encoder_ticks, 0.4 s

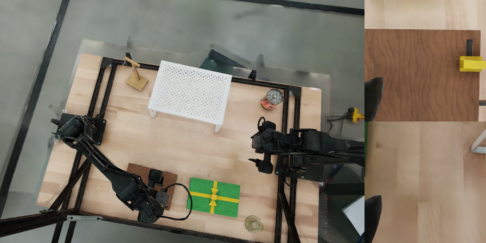R joints 2 54 59 -66 2 2, -2 -244 218, 1 47 -88, 100 -1 0, 79. L joints -34 112 94 -56 -11 -30, -234 86 139, -2 -32 -95, -100 7 0, 79. Camera -198 -5 1147, 27 4 -96, 16 -99 0
2073,2662,2716,1295,2068,2073,79,1657,3327,3121,1409,1927,1711,79

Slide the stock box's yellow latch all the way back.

2073,2662,2716,1295,2068,2073,79,1691,3167,2975,1421,1924,1741,79
